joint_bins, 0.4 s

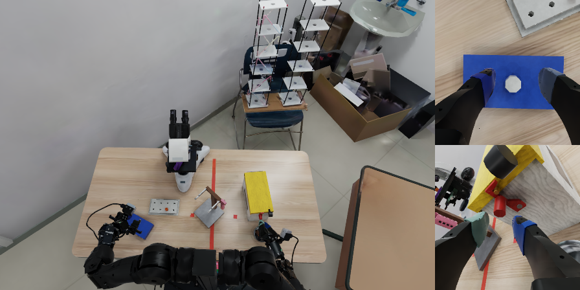R joints -33 40 -10 79 71 36 30, 226 -227 133, 93 31 -18, 9 -69 -72, 25. L joints 9 -67 18 67 -48 -29 6, 237 366 86, 53 -23 -82, -41 -91 -1, 44. Camera -104 -26 1325, 52 1 -85, 3 -100 1

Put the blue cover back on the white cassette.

128 128 128 128 128 128 128 66 122 129 133 119 131 121 136 111
